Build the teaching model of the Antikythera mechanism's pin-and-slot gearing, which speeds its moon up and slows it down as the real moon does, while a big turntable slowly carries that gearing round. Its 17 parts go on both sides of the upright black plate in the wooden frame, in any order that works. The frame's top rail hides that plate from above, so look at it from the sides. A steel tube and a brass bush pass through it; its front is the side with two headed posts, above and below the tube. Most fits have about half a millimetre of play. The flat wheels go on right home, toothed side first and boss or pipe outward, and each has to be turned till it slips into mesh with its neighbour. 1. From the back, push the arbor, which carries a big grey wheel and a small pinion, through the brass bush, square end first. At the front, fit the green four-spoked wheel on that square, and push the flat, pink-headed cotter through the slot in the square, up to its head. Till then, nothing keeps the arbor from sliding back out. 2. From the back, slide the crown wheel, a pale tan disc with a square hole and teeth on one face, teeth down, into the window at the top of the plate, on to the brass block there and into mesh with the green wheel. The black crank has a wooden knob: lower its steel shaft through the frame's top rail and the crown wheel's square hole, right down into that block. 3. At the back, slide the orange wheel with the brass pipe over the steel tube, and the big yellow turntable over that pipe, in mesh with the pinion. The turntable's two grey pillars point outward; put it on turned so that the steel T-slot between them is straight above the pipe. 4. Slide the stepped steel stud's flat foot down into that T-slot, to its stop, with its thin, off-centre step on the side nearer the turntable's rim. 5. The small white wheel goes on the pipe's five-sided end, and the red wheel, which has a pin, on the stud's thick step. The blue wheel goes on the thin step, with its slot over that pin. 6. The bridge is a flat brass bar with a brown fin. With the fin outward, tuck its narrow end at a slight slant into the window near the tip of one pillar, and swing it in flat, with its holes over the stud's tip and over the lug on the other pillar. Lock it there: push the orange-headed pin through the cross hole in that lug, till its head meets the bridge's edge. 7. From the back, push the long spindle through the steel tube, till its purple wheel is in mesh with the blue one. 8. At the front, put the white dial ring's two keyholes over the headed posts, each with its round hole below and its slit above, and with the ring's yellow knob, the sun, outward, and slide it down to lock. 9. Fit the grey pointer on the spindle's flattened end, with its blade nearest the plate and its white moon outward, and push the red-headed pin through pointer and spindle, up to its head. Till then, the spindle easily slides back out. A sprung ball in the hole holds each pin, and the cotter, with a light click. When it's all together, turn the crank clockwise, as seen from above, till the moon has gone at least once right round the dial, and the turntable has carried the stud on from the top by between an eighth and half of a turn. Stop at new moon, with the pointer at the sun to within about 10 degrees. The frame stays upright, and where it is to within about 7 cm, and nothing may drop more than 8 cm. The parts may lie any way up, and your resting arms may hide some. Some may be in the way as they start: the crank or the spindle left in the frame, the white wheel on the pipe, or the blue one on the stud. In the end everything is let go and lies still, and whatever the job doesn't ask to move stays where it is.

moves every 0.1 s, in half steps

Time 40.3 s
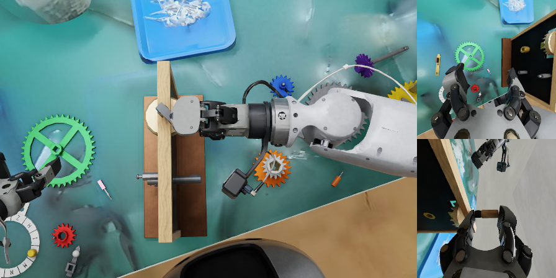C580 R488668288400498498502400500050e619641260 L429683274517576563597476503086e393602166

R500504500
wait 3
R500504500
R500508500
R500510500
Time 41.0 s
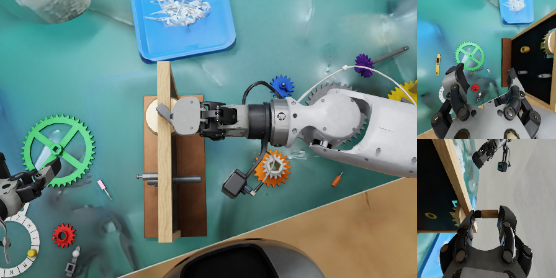C580 R488669288400498498502400500050e619642260 L429683274517576563597476503086e393602166

R500510500
R500508500
hold
hold
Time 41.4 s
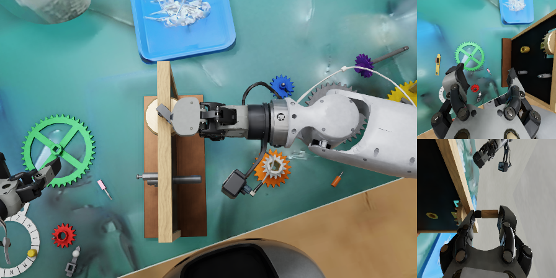C580 R488670288400498498502400500050e619642260 L429683274517576563597476503086e393602166

hold
R501504498
R501508498502500501490
R500510500
R500512500
R500510500
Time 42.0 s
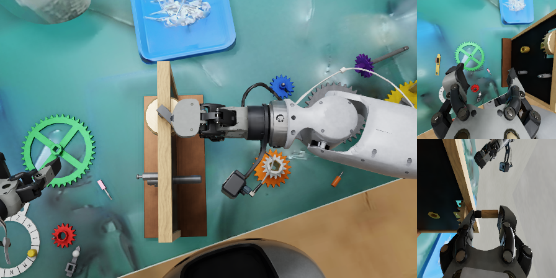C580 R488672288400498498502400499050e618643259 L429683274517576563597476503086e393602166

R500510500
R500506500
R500506500
R500506500
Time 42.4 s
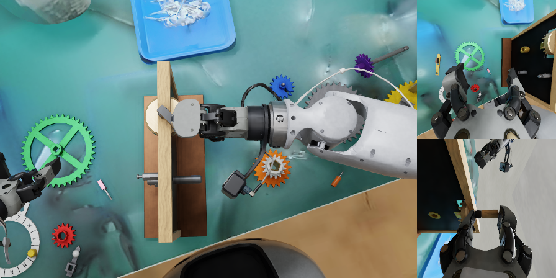C580 R488672288400498498502400499050e618643259 L429683274517576563597476503086e393602166

R500506500
R500506500
R500506500
R500506500
R500506500
R500506500
R500506500
R500506500
R500506500
R500506500
R500504500500500500514
R500502500500500500511
R500502500500500500509
